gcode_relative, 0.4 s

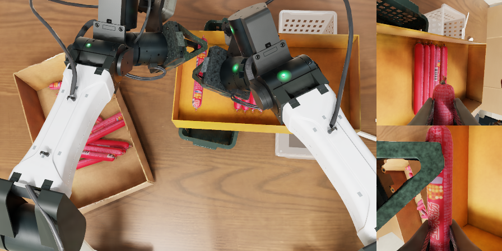R 385 37 219, 24 66 -71, -8 -71 -69, 16. L 441 40 220, 27 -77 -58, -1 -61 80, 16. Camera 144 -3 875, 21 9 -97, 2 -100 -9

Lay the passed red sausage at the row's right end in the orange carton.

T1 G91 G1 X0.8 Y0.0 Z0.5 A0.1 B0.1 C0.1 S9.4
T2 G91 G1 X0.0 Y0.0 Z0.0 A-0.1 B0.1 C0.0 S35.6
